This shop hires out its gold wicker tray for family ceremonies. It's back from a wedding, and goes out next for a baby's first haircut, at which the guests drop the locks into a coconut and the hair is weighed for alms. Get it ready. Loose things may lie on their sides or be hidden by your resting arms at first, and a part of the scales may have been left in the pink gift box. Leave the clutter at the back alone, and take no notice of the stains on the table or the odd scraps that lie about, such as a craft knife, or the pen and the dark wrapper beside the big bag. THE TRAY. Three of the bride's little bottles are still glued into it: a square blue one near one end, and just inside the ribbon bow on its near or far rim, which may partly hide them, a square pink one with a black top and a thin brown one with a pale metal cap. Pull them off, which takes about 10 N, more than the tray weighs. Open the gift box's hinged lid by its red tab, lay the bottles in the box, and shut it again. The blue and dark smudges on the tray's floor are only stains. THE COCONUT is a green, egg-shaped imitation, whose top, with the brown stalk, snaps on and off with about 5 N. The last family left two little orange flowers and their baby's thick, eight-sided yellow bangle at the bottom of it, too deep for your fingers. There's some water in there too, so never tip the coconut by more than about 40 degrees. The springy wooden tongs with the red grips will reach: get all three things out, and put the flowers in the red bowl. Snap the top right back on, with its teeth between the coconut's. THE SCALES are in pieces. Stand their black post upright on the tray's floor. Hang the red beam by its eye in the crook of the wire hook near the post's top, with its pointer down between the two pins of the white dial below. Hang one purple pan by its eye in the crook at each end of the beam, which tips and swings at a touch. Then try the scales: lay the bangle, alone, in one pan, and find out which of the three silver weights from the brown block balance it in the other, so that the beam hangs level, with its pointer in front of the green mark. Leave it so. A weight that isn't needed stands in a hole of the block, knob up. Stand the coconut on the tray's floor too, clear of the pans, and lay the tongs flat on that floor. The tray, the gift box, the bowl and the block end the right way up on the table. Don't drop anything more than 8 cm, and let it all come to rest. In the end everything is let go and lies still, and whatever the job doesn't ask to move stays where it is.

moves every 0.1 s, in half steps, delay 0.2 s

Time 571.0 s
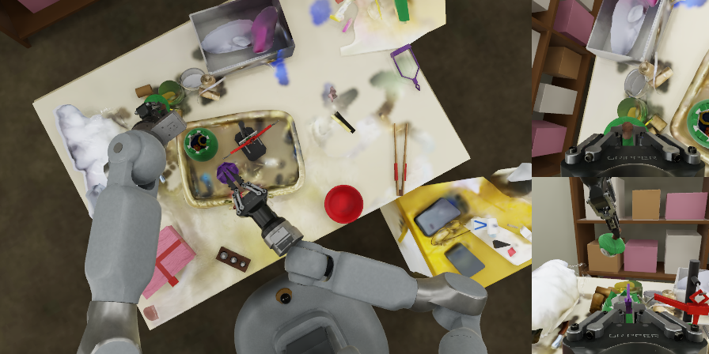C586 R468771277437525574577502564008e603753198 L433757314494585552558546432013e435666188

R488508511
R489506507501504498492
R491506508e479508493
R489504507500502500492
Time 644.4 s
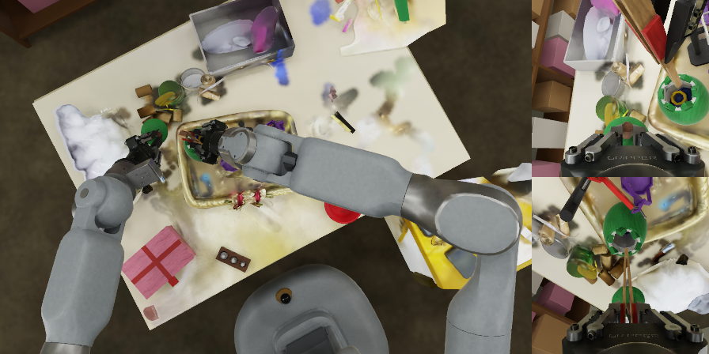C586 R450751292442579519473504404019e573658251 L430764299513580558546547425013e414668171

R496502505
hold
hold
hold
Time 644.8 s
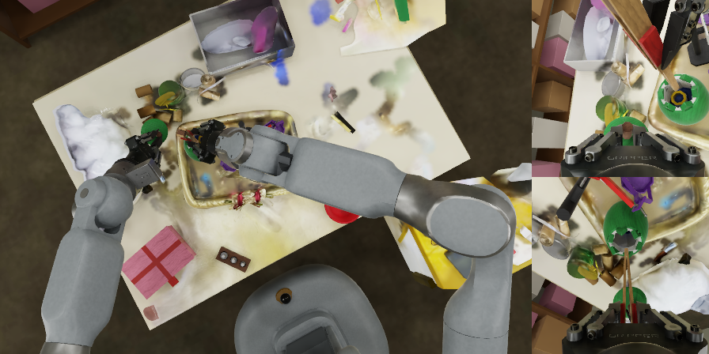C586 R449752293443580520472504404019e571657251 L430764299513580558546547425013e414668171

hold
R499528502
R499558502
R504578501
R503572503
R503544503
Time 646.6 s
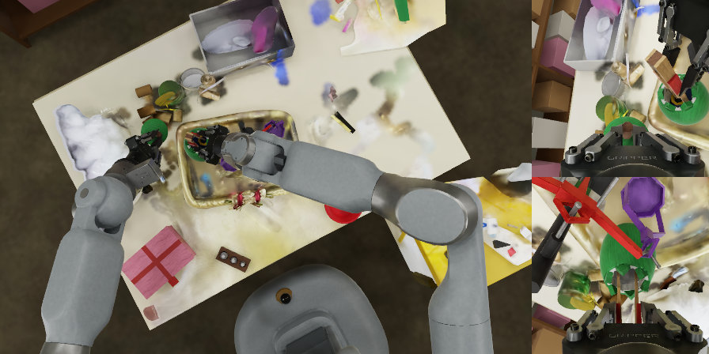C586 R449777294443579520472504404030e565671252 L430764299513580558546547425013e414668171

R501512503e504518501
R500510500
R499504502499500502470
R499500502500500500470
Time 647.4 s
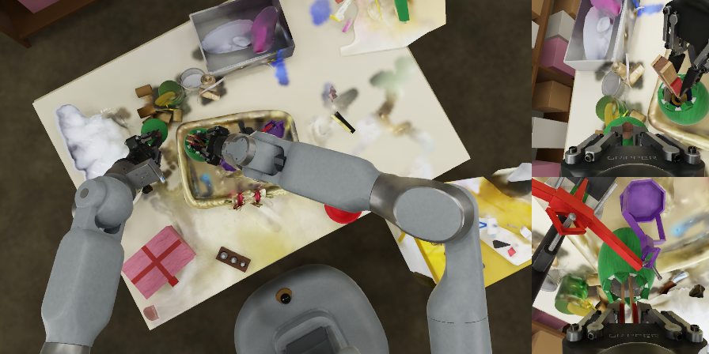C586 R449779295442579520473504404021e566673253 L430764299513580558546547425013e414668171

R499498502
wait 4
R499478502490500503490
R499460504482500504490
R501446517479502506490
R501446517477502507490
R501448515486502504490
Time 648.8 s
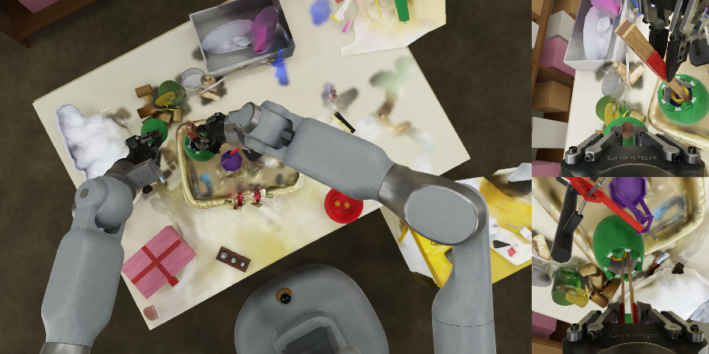C586 R450765296440580505473486405021e567668252 L430764299513580558546547425013e414668171

R497448501
R497448501
R498446499e503458492
R498466499e500466494
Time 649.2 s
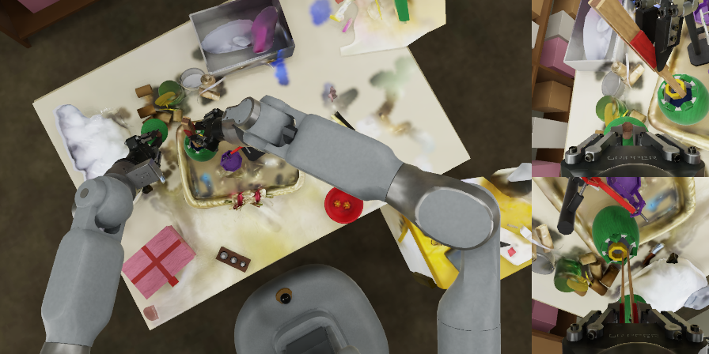C586 R450754296440580505473486405021e569662252 L430764299513580558546547425013e414668171

R501488503
R503504497
hold
hold
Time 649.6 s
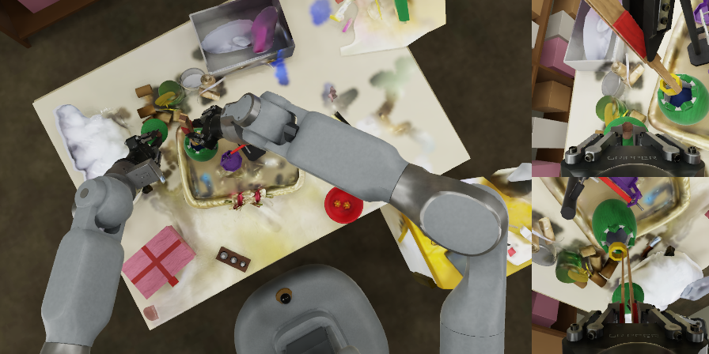C586 R449750296440580505473486405021e570658251 L430764299513580558546547425013e414668171

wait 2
R525466494503510503490
R551432486506520506490
R565416471508522509490
R569422460508522509490
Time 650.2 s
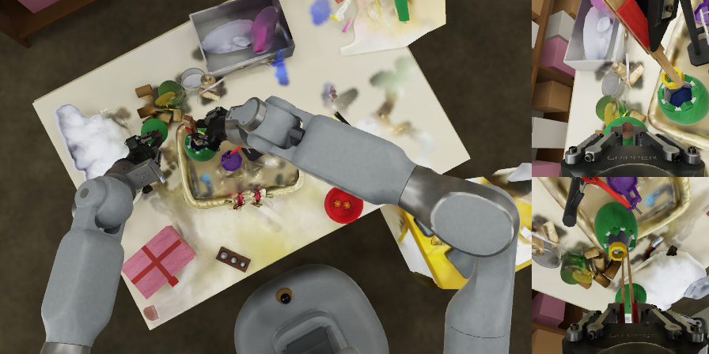C586 R455744296439578513465488407021e578655250 L430764299513580558546547425013e414668171

R565446457506518508490
R560460461506516508490
R558470467506516506490e570486473
R560482468506516506490e568494475
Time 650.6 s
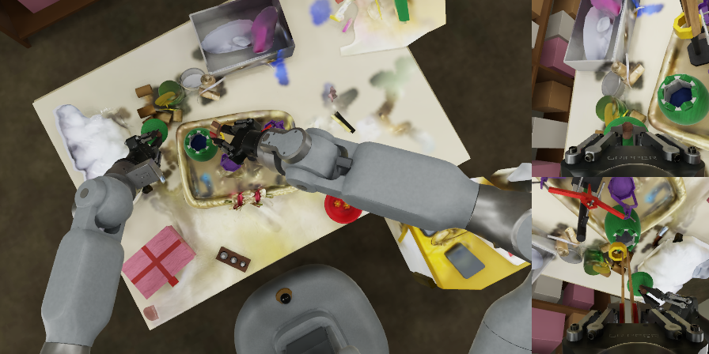C586 R468733291438574525452490413021e596650246 L430764299513580558546547425013e414668171

R564494467506516506490
R567504466504516506490
R563514469504516506490
R562526473505516504490
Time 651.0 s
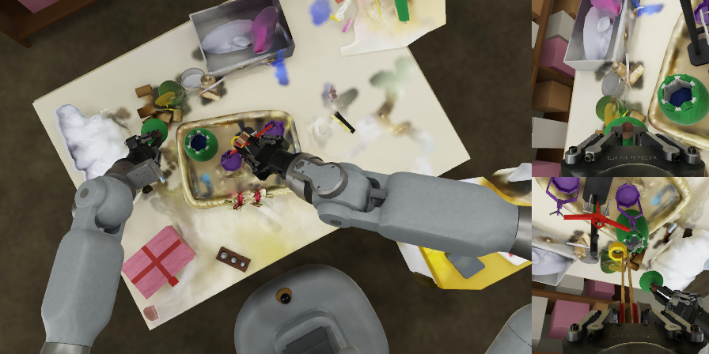C586 R481730287439570538441492419021e611650241 L430764299513580558546547425013e414668171

R562532473505516504490
R554542478502514505490e546544484
R551554481501512503490e541548486
R549554487503512503490
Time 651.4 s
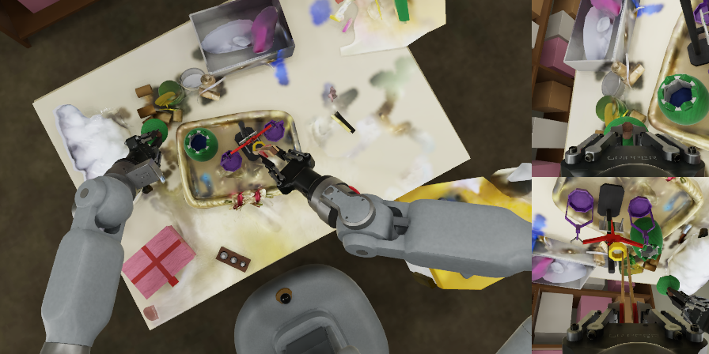C586 R495735282442565549431493428021e622656237 L430764299513580558546547425013e414668171

R540556495502510505490
R540568501501508503490
R538570507502508501490
R530568517500508500490
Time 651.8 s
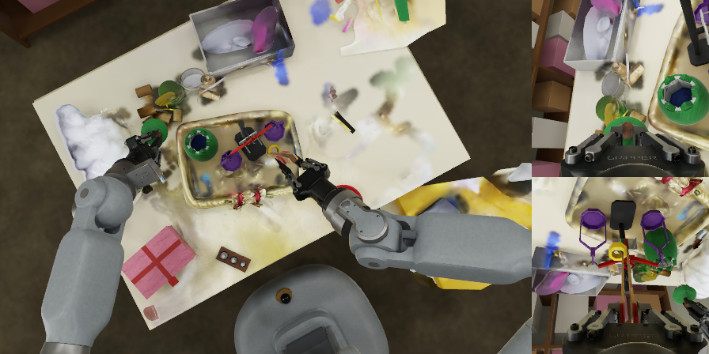C586 R504746282444561556426493433021e627663235 L430764299513580558546547425013e414668171

R523568527500508500490
R515560530e490532509
R511542518e496526505
R505526523499502502490
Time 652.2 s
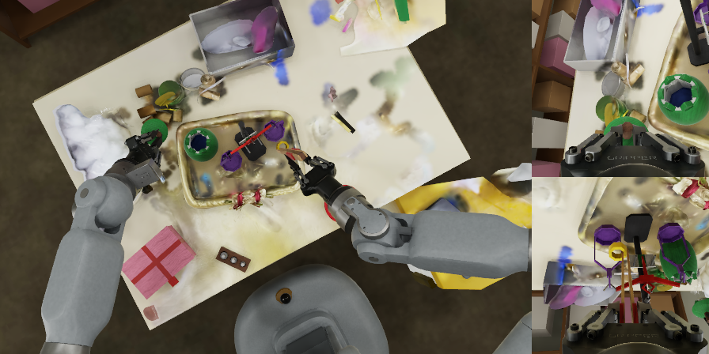C586 R508759286446561559423493437021e626668237 L430764299513580558546547425013e414668171

R497520527
R497522527
R497518522
R496512518502502501490
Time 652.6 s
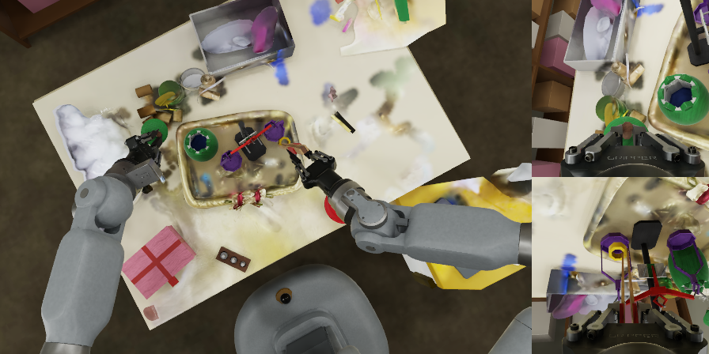C586 R509764291446561559422492438021e625671238 L430764299513580558546547425013e414668171

R497510514
R496508511
R498506512
R496506511
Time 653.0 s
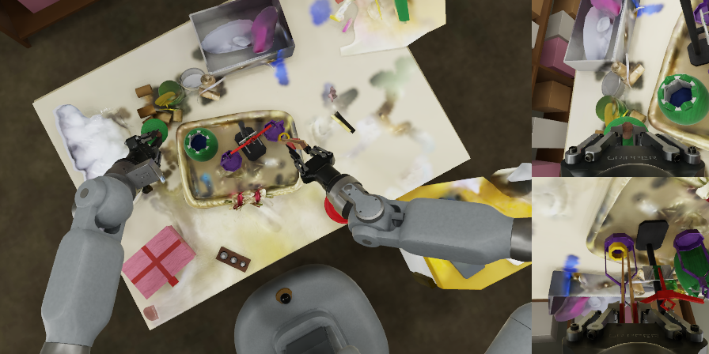C586 R509767293447560560422492438021e623672239 L430764299513580558546547425013e414668171

R497506509
R497504508
R496502505
R495500502
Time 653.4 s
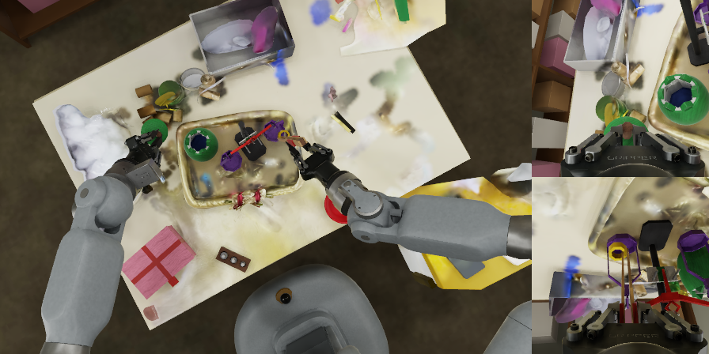C586 R509768295447560560422492438021e622672240 L430764299513580558546547425013e414668171

R496498501
R497498501
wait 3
R486504510
R475510519
R474514521498500499490
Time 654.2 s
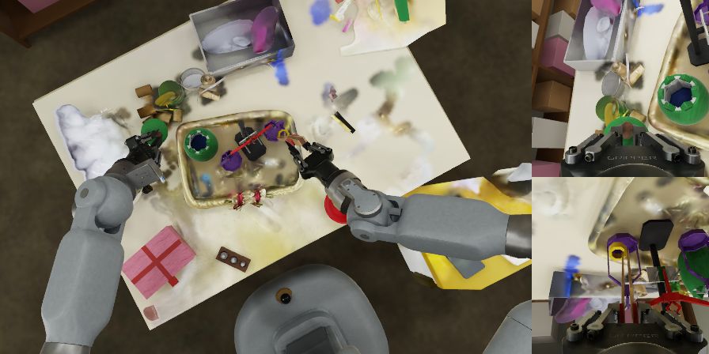C586 R508769296447560560422492438021e620673241 L430764299513580558546547425013e414668171

R479518518
R489522513
R496524505
R499518502
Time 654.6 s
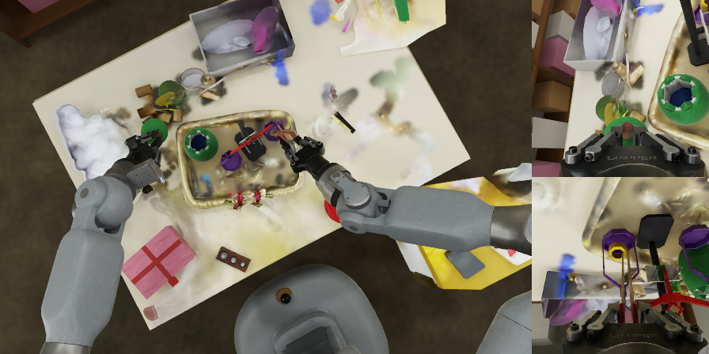C586 R503772299447560559422492438021e615674244 L430764299513580558546547425013e414668171

R498516499
R498516499
R499516497
R499514497
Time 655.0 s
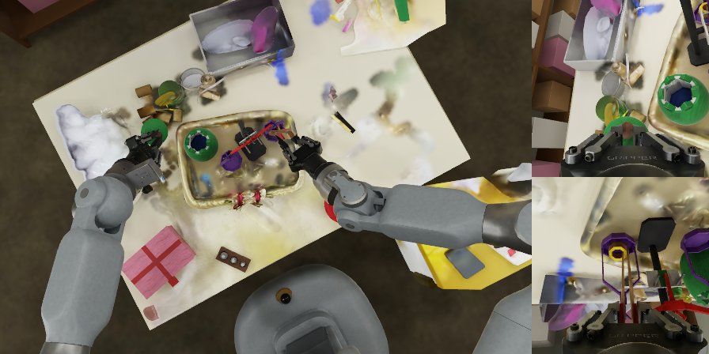C586 R502775300447560559422492438021e613676245 L430764299513580558546547425013e414668171

R499514497
R499514496
R501510496e503510499
R503508499501498498514e505508498
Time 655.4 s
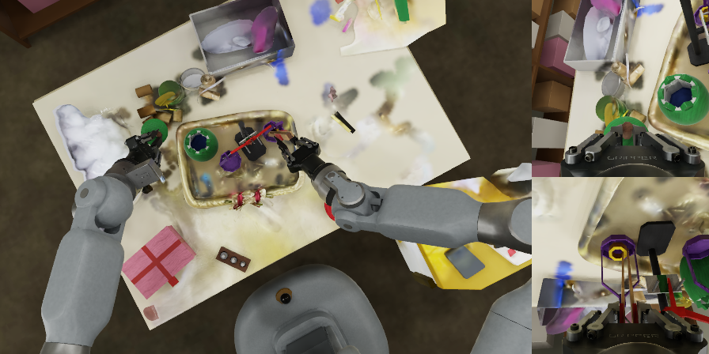C586 R502777299447560559422491438021e612677245 L430764299513580558546547425013e414668171

R504502501500500500505
hold
hold
hold
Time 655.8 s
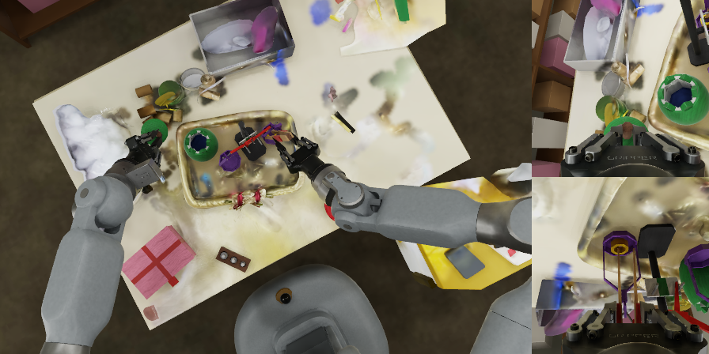C586 R502778299446560559422492438027e612678245 L430764299513580558546547425013e414668171

hold
hold
hold
hold
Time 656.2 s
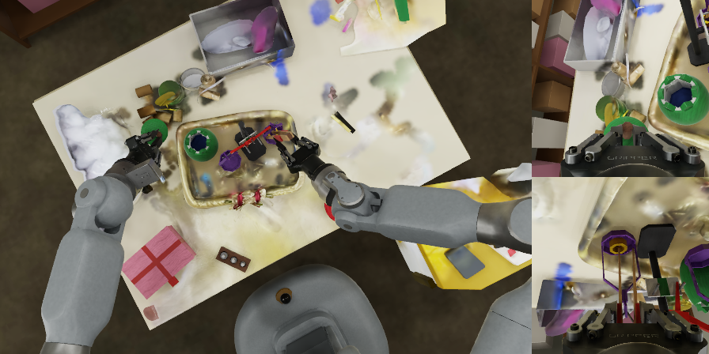C586 R502778299447560559422492438027e612678245 L430764299513580558546547425013e414668171

hold
hold
hold
hold
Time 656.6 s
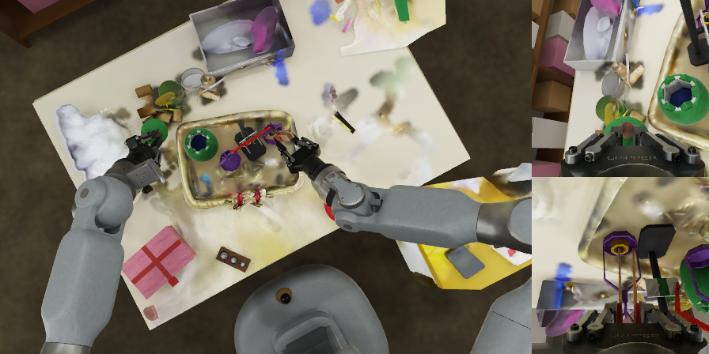C586 R502778299447560559422492438027e613678245 L430764299513580558546547425013e415668171

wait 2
R500490500 L529502501496496488490
R503480499 L556502502492490474490
R501470498 L556498504489488469490
R501468498 L535494503489486471490
R520470484500498500473 L518494504490482473490
R541470467500500500473 L519496500490482473490
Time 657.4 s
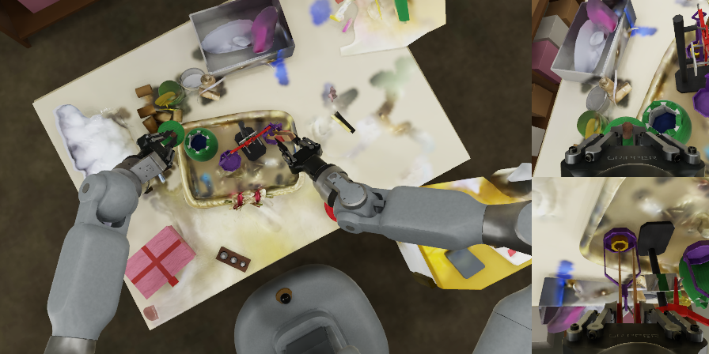C586 R503774298447561559422492438027e616676243 L440764299525581553561530426013e416671173

R534472469488508504482 L527502496491484471490
R512470477477512511482 L530506498491482471490
R496458492476516515482e530502481 L538516494490482473490
R495464496474518514490e522504486 L545520492492482474490
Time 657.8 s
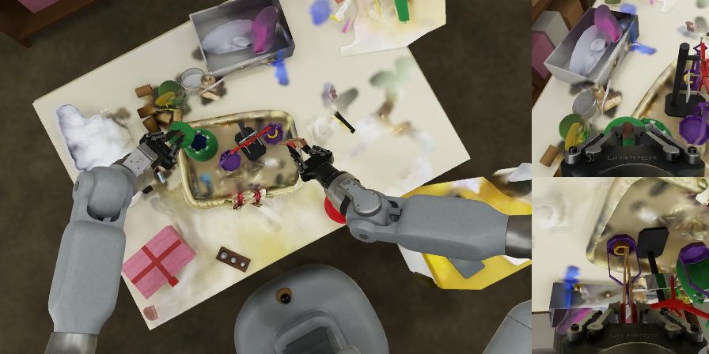C586 R509770293448564557420486442019e623674239 L445764298533579552573514433013e416675173

R489470494471518516490 L530514493495490484490
R489474494471518516490 L512506496
R490476499473518516490
R490482499472518514490
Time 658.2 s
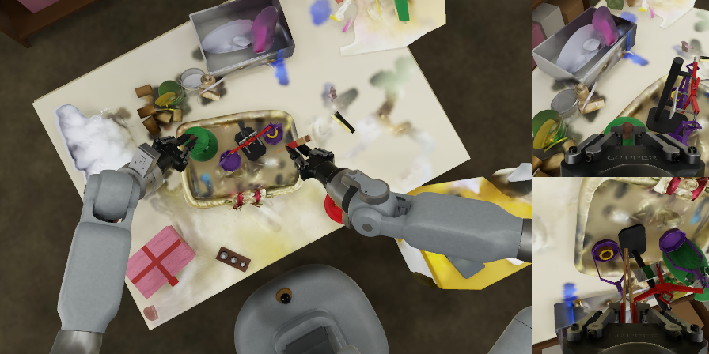C586 R508764291448570549415466459019e627674237 L451767297539577551580500439013e416679173

R490488499472518514490
R485490499472516514490
R487498495470516513490
R487502495470518513490
